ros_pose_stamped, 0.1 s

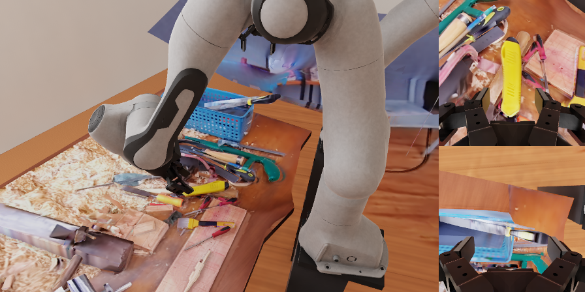R 326 -227 300, -2 0 -100, -100 0 2, 85. L 405 212 86, -45 -37 -81, -53 84 -9, 54. Camera 86 837 808, 25 -72 -65, -94 -33 0
right_pose: {position: {x: 0.3255, y: -0.2269, z: 0.2996}, orientation: {x: 0.707, y: -0.707, z: -0.008, w: 0.007}}
right_gripper: {position: 0.0849}
left_pose: {position: {x: 0.4047, y: 0.2115, z: 0.0858}, orientation: {x: 0.250, y: -0.919, z: 0.126, w: 0.278}}
left_gripper: {position: 0.0541}

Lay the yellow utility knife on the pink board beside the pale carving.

left_pose: {position: {x: 0.3956, y: 0.2018, z: 0.0612}, orientation: {x: 0.248, y: -0.922, z: 0.123, w: 0.272}}
left_gripper: {position: 0.0543}
